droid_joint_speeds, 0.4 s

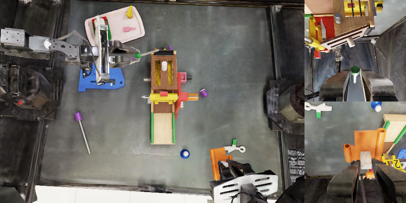R joints 50 12 -6 -26 97 -51, -220 -161 217, 44 19 -88, -21 97 11, 14. L joints 10 -28 53 93 2 92, 64 90 240, 18 -90 -41, 98 15 11, 15. Camera -225 26 863, 25 2 -97, 5 -100 0

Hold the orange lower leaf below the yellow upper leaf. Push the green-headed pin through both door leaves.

[0.06, 0.08, -0.11, -0.17, 0.08, -0.36, 1.00, -0.29, -0.05, 0.04, -1.77, 0.55, 1.59, 1.00]
